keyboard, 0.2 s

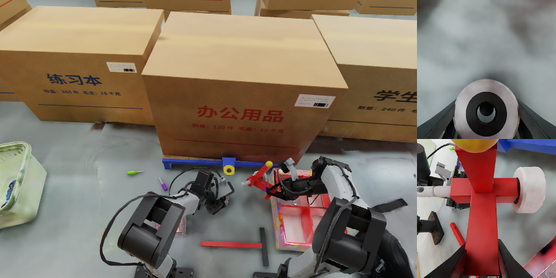R 239 719 326, -76 62 17, 61 62 49, 28. L 60 846 344, 56 78 28, 45 0 -89, 60. Camera 863, 1 79 62, 100 -1 0

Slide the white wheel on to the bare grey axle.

R> x28 L> a2 r31 s12 i3 e4 l2 x40
